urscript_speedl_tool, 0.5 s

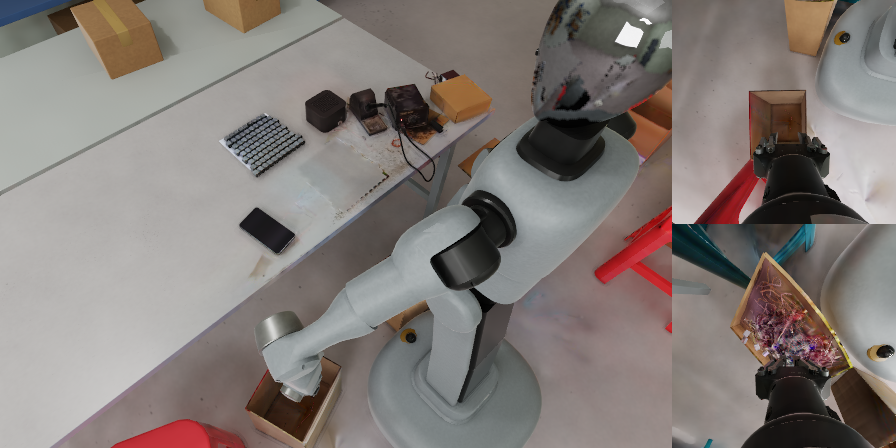R 295 1553 888, -27 96 7, 0 7 -100, 16. L -95 1438 399, -3 98 20, 87 12 -47, 49. Camera 1105, 0 82 57, 100 0 0

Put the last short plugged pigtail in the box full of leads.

speedl(in_tool([-0.001, -0.003, 0.000, 0.00, 0.00, 0.01]), a=5) # right
rq_move(213) # right
speedl(in_tool([0.000, 0.000, 0.000, 0.00, 0.00, 0.00]), a=5) # left
rq_move(131) # left
